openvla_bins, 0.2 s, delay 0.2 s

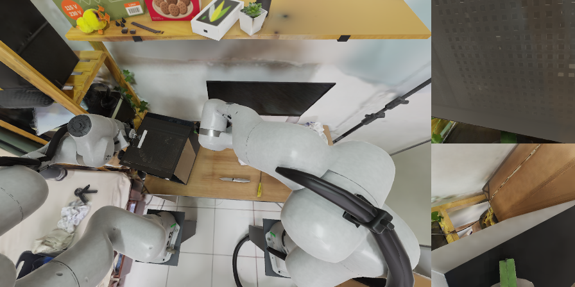R -104 -68 838, -60 -15 79, 53 66 53, 0. L -425 -58 810, -5 -1 100, -28 96 0, 0. Camera 971, -4 -43 -90

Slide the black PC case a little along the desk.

128 127 128 128 128 128 0 122 146 119 117 132 124 0
